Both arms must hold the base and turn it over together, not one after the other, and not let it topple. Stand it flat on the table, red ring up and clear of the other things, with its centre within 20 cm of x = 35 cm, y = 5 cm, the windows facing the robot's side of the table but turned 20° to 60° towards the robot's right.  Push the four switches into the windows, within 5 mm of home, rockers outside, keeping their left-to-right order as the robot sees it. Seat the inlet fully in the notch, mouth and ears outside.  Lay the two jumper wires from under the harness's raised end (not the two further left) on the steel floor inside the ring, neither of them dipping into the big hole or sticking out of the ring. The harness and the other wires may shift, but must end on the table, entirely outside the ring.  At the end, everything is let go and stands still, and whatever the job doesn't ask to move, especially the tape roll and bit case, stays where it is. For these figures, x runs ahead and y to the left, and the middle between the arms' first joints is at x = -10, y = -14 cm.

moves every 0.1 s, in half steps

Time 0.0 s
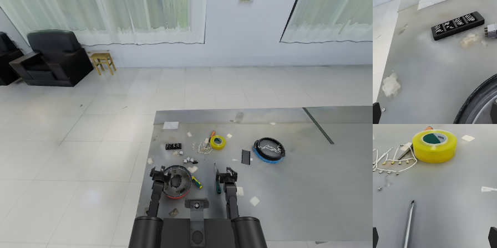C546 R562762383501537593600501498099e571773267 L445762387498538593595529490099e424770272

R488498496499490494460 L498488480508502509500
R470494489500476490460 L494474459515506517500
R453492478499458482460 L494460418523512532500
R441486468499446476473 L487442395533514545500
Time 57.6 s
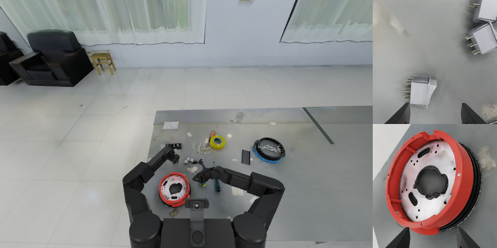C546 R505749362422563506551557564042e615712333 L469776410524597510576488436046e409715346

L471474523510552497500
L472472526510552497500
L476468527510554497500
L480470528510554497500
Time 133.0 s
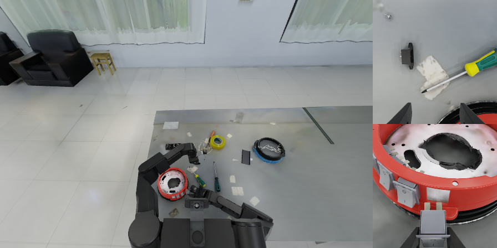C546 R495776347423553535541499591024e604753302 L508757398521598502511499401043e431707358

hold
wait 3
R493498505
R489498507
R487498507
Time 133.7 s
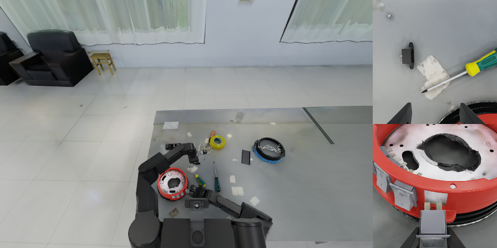C546 R494776348423553536541499591024e603753303 L508757398520598502511499401043e431707358

R488498506
R487500507
R485498509
R485498506
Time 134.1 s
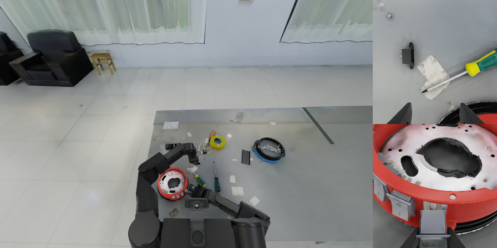C546 R492775349423553535541499591024e602754304 L508757398520598502511499401043e431707358

R493500502
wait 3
R499502502
R499506504
R499508504
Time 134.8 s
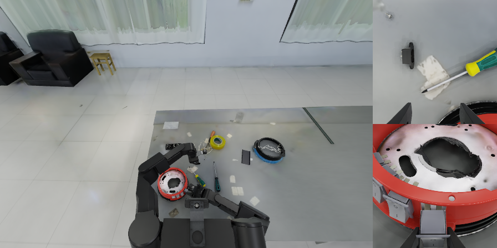C546 R491776350423553536541499591024e601754305 L508757398520598502512499401043e431707358

R499506504
R498506503498504496490
R496504502495506493490
R493502499493510492490
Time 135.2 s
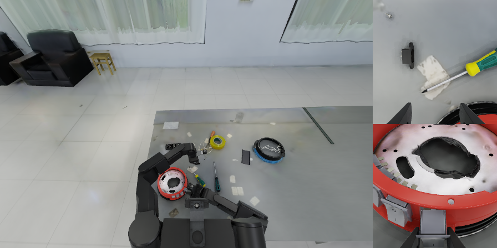C546 R490776351426556537544499590024e599755306 L508757398520598502512499401043e431707358

R493500497492512491490
R490498497492512494490
R488496493493510497490
R487498490493510497490
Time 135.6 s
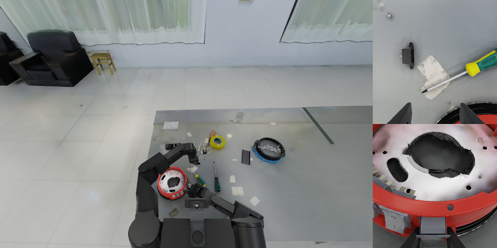C546 R489776353433562541552500585024e594757306 L508757398520598502512499401043e431707358

R487496490494508498490
R486498492
R488500493
R491498493
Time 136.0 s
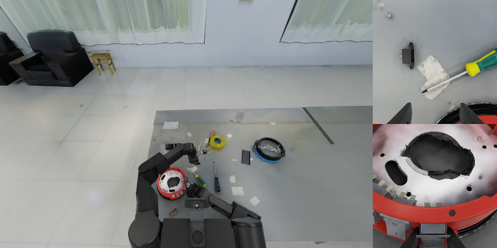C546 R488776353435563542554500584024e591759306 L508757398520598502512499401043e431707358

R495498493
R497500495
R497500495
R497500495
R497500495
R497500495
R498500496
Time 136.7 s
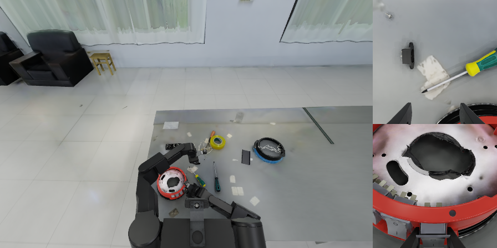C546 R487776352435563542554501584024e591759306 L508757398520598502512499401043e432707358

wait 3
R500500497500500500514 L506522518
R501500498500500500507 L515546535
R500500500500500500506 L518558542
R502498501 L521562535e561490513
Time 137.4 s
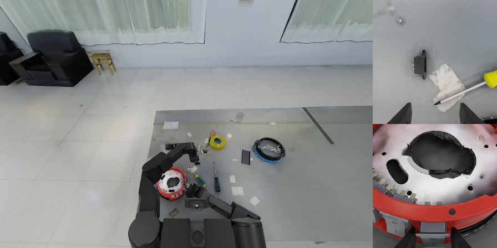C546 R487776352435563541554501584031e591759306 L510764404521598503511500401043e437707359

L515562530e555492511
L500544523499498507500
R507496498 L503522515
R512496494 L505520509
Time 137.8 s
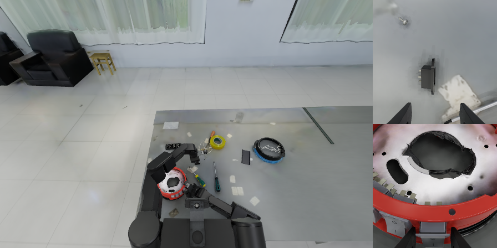C546 R487776352434563541554501584031e591759306 L511774409521598502513500401043e444707360

R523494487 L507514503
R529492482 L507506498
R534496486 L508502496
R527492491 L508502496
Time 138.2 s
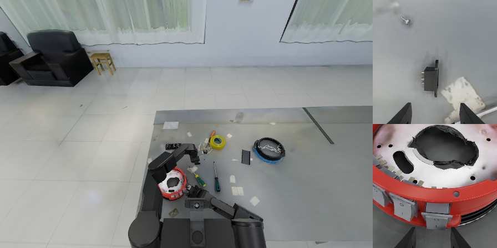C546 R489776349434563541554502584031e594759304 L511775409520598502513500401043e445707361

R522488495 L508500496
R521486493 L508500496
R525488494 L507500495
R524488496
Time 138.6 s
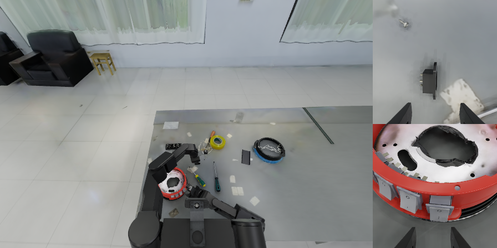C546 R491773347434563541553501585031e596758303 L512775409520598502513500401043e446707361

R522486497
R518490499
R517496501
R515498504
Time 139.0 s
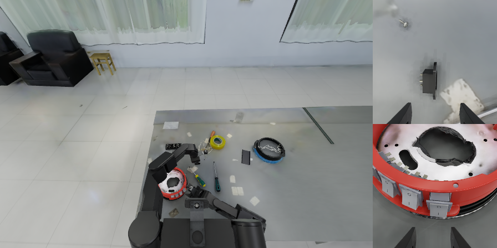C546 R492772346434563541553501585031e597758302 L512775409520598502513500401043e446707361

R515498504
R513498503
R513498503
R510500503
R504500501
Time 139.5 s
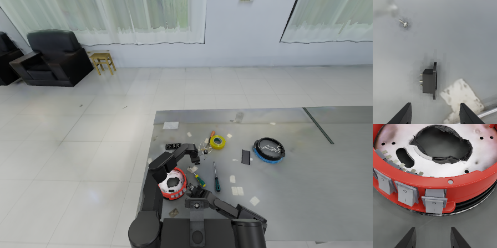C546 R494772347434563541554501584031e598757302 L512775409520598502513500401043e446707361

hold
hold
R499502502500500500476 L505510504500500500491
R496504505500500500476 L509520505500500500491
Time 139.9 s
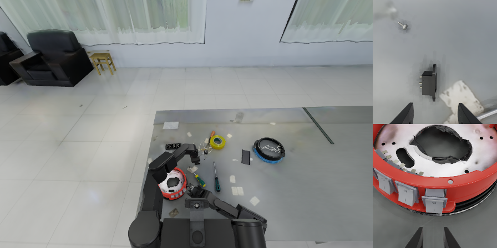C546 R494772347434563541554501584018e598757302 L512775409521598502512500401040e446707361

R488510511500500500489 L512528507499500502494
R482514516500500500506 L512532507
R482516516498500499505 L505534509
R479512514 L501532506
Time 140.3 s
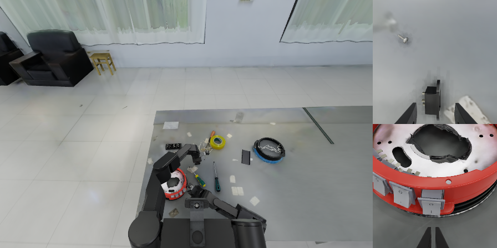C546 R493774348435563541554502584004e597758302 L516779411521598502511500401034e453707361

R475506518 L496530505
R472504519 L496528502
R469504519 L499522502
R471502518 L498518499
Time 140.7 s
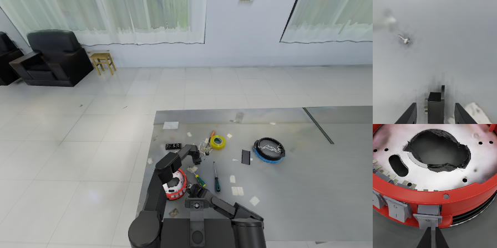C546 R490774351434563542555502584004e594758304 L516783412521598502511500401034e456707361

R475502516 L498514499
R479502514 L497514498
R484504508 L497512498
R486504504 L498510496
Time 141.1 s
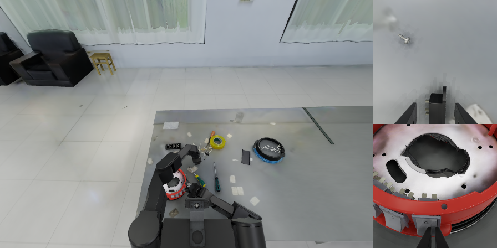C546 R489774352434563542555502584004e592759306 L516783412521598502512500401034e457708361

R497504498 L500510497
R507504491 L500510497
R519498482 L500508497500500500466
R530494475 L498504499500500500466
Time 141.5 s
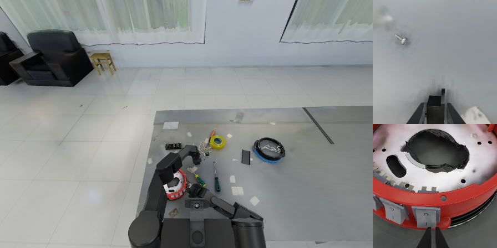C546 R491774350435563542555501584004e594758304 L516785411520598502512499401017e457708361

R522478479500500500526 L498500499500500500481
R510466485502498501526 L497500500500500500486
R501470496503498502515 L498492499500500500486
R502486501 L497482498500500500486
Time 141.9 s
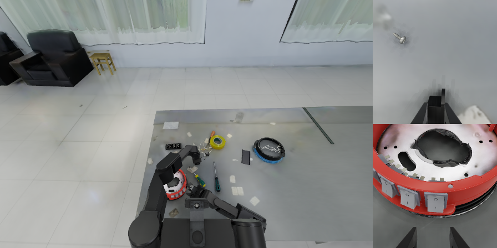C546 R493770347434563541554502584029e597757303 L516784411519598502511500401015e457708361

R500498503 L502472494
R499498504 L498468499
R499498504 L495468503
R500498503 L496470505
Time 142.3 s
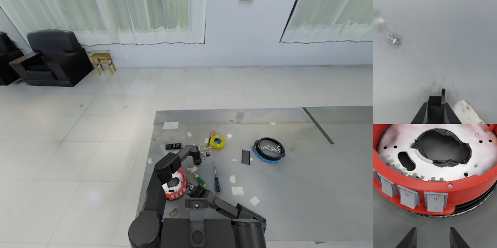C546 R493770347434563541554502584029e597757303 L516781409519598501510499401015e454708361

L498470503
R500498503 L497474507
L497474507
L495470509
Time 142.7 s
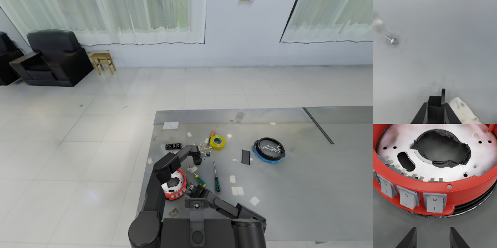C546 R493770347434563541554502584029e597757303 L516780408519598500510498401015e453708361

L495466509
L496472512
L496478512
L496482512
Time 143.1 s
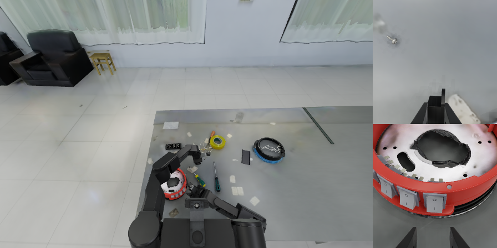C546 R493770347434563541554501584029e597757303 L517778408519598501510499400015e452708361

L496482512
L496484512
L496484512
L494486511
L495492506
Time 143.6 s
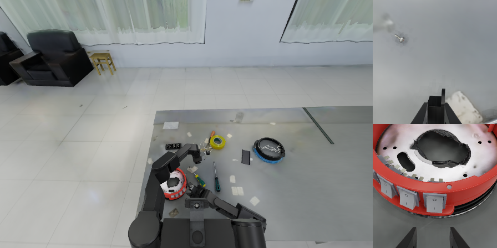C546 R493770347434563541554501584029e597757303 L516776409520598502511499401014e451707361

hold
hold
hold
L484488495505516504490
L468476489510534510490
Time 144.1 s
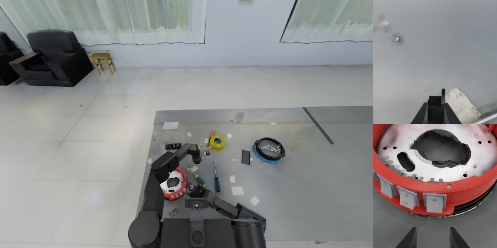C546 R493770347434563541554501584029e597757303 L516775408520598501507499400014e450706361

L436454490521560519490
L419442486524578524490
R513490513497508498511 L407436479525576530490
R526482526494516495511 L403438474525570533490
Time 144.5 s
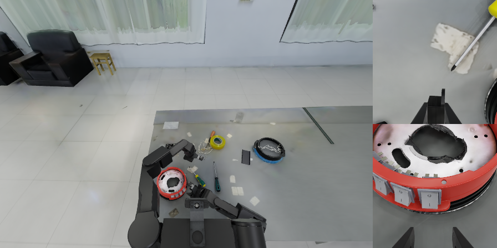C546 R496770348438566542557502582036e597757304 L497763405504599511453512413014e437695362

R546454552489528494506 L399450463525568533490
R562438567486536492500 L396456460525564530490
R564430580488540493500 L406470461527570514490
R561434577485542493500 L422480463531580499490e372462446
